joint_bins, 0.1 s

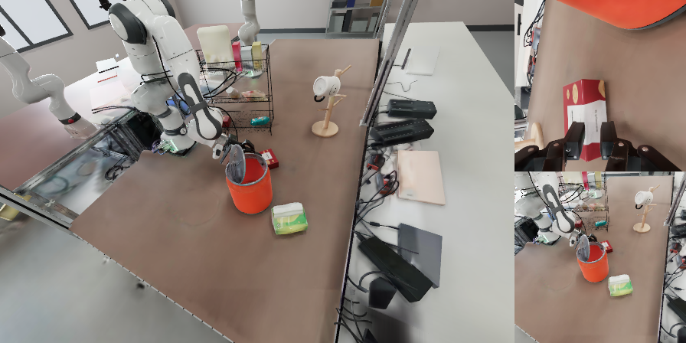R joints -2 15 -5 -151 142 139 -86, 501 3 44, 73 30 -61, -51 -36 -78, 18. Camera 851 -610 748, -33 56 -76, 91 39 -11

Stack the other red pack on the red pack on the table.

129 119 130 125 100 139 161 1
